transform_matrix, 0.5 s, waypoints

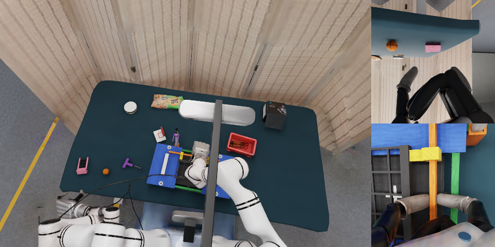R 418 7 78, -15 24 -96, 98 -8 -18, 7, tips 14 97 110, 5 111 147, -8 77 94, -25 82 78, -43 75 77. L 172 550 88, 88 20 -43, -22 98 0, 59, tips 24 87 128, 44 136 145, 34 76 79, 51 74 70, 61 80 51. Camera 14 26 1205, 46 3 -89, 10 -99 2
right matrix: 0.123 0.981 -0.151 0.418 0.966 -0.084 0.243 0.007 0.226 -0.176 -0.958 0.078; gripper: 0.007; thumb: 0.014 0.097 0.110; index: 0.005 0.111 0.147; middle: -0.008 0.077 0.094; ring: -0.025 0.082 0.078; little: -0.043 0.075 0.077
left matrix: -0.417 -0.219 0.882 0.172 -0.094 0.976 0.198 0.550 -0.904 -0.001 -0.427 0.088; gripper: 0.059; thumb: 0.024 0.087 0.128; index: 0.044 0.136 0.145; middle: 0.034 0.076 0.079; ring: 0.051 0.074 0.070; little: 0.061 0.080 0.051

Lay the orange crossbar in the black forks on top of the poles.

right matrix: 0.122 0.981 -0.152 0.402 0.967 -0.082 0.243 0.011 0.225 -0.176 -0.958 0.103; gripper: 0.000
left matrix: -0.417 -0.219 0.882 0.172 -0.093 0.976 0.198 0.550 -0.904 0.000 -0.428 0.088; gripper: 0.065; thumb: 0.023 0.087 0.128
